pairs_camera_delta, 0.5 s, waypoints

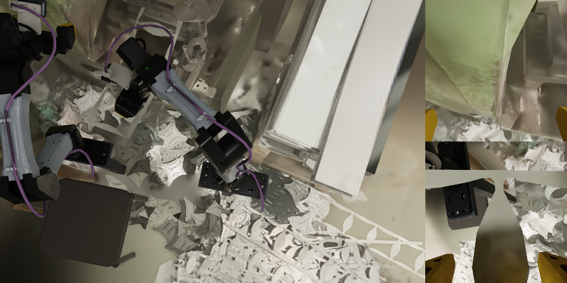R -239 -115 1132, -54 29 79, 32 -79 51, 64. L -413 -300 1021, 16 -70 69, 98 19 -3, 93. Camera 1969, 0 -17 -98

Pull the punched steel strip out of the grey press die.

R: position x=-1 y=-3 z=+0 rotation rx=+1.3 ry=-0.8 rz=+0.3 grip=-1 | L: position x=+0 y=+0 z=+0
